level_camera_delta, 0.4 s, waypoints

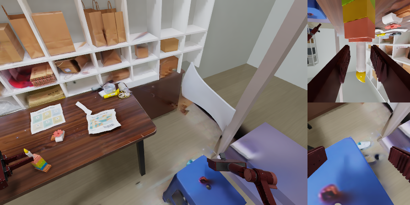R 389 846 430, -3 79 61, 100 4 -1, 92. L -519 583 307, 68 26 68, -71 0 71, 30. Base. Camera 692, 1 66 75, 100 -1 0

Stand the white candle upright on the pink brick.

R500500500 L494495495500500500501 B500500500
